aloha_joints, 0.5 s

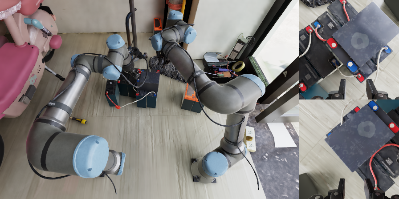R joints -57 -113 -61 -99 102 -103, 579 -52 330, -17 18 -97, 71 71 0, 33. L joints -95 -82 -102 -73 80 38, 471 116 332, 21 -22 -95, -71 -71 0, 33. Camera -184 -2 1075, 55 2 -84, 5 -100 1
[-1.659, -1.423, -1.775, -1.281, 1.399, 0.672, 0.38, -0.998, -1.978, -1.066, -1.732, 1.789, -1.792, 0.38]

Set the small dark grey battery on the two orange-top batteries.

[-1.664, -1.486, -1.951, -1.045, 1.396, 0.683, 0.38, -0.973, -1.965, -1.318, -1.476, 1.754, -1.747, 0.37]
